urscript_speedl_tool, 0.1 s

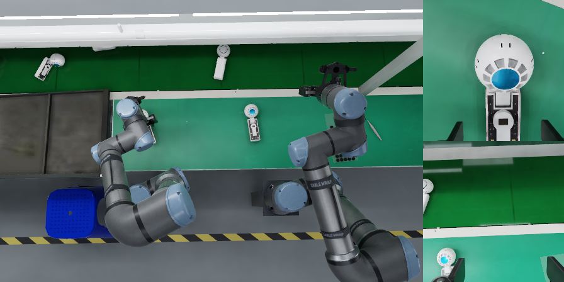R 371 1083 400, 1 88 47, 100 -1 -2, 88. L -316 1432 340, 0 100 0, 93 0 36, 82. Camera 1494, 0 98 19, 100 0 0

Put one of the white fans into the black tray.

speedl(in_tool([0.000, 0.000, 0.000, 0.00, 0.00, 0.00]), a=5) # right
rq_move(0) # right
speedl(in_tool([-0.001, -0.001, 0.061, 0.00, 0.00, 0.00]), a=5) # left
rq_move(26) # left
